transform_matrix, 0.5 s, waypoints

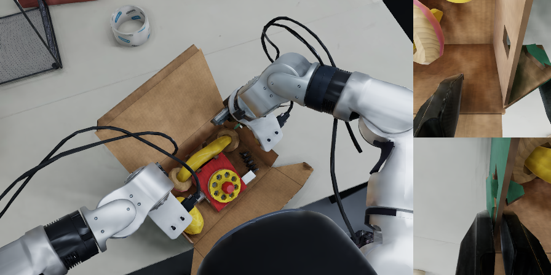R 344 -101 63, 31 13 -94, -38 92 0, 5. L 256 102 65, 26 11 -96, -39 92 0, 54. Camera 94 45 674, 34 -13 -93, -36 -93 0
right matrix: -0.869 -0.384 0.313 0.344 -0.361 0.923 0.130 -0.101 -0.338 0.000 -0.941 0.063; gripper: 0.005
left matrix: -0.885 -0.390 0.255 0.256 -0.375 0.921 0.106 0.102 -0.277 -0.002 -0.961 0.065; gripper: 0.054

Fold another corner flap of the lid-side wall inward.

right matrix: -0.869 -0.380 0.318 0.346 -0.360 0.925 0.120 -0.103 -0.340 -0.011 -0.940 0.063; gripper: 0.000
left matrix: -0.887 -0.389 0.247 0.253 -0.376 0.921 0.100 0.101 -0.267 -0.004 -0.964 0.064
